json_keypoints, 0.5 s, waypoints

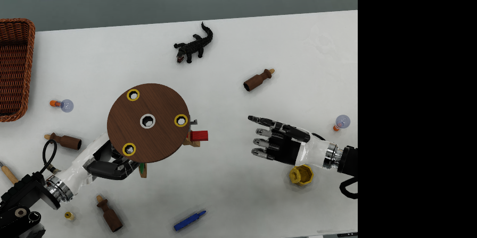R 388 -170 188, 55 52 65, 51 40 -76, 29, tips -66 117 167, -74 170 184, -68 118 134, -87 121 123, -107 124 112. L 337 61 193, -4 -97 24, 95 -11 -29, 13, tips 29 117 189, 31 169 199, 38 127 148, 59 132 142, 80 136 135. Camera 102 10 931, 37 -3 -93, -9 -100 0
{"right": {"points": [321.5, -232.6, 110.0, 375.1, -179.6, 206.6, 400.3, -159.7, 169.2], "thumb": [-65.9, 117.4, 167.2], "index": [-74.1, 170.4, 184.4], "middle": [-67.8, 117.6, 134.5], "ring": [-87.4, 120.5, 123.1], "little": [-107.0, 123.7, 112.3]}, "left": {"points": [341.2, 177.5, 164.0, 352.1, 59.4, 188.4, 321.0, 63.0, 198.0], "thumb": [29.2, 117.5, 188.8], "index": [31.4, 168.8, 198.7], "middle": [37.7, 126.9, 148.3], "ring": [59.1, 131.7, 141.6], "little": [80.5, 135.5, 135.3]}}

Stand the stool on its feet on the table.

{"right": {"points": [328.3, -249.6, 105.6, 377.8, -193.2, 203.3, 407.5, -173.5, 161.3], "thumb": [-65.9, 117.6, 167.1], "index": [-74.1, 170.1, 184.4]}, "left": {"points": [322.7, 166.4, 94.9, 334.0, 46.7, 102.4, 315.3, 47.0, 109.4], "thumb": [29.2, 117.2, 188.8], "index": [31.4, 169.2, 198.8], "middle": [37.6, 126.9, 148.2]}}
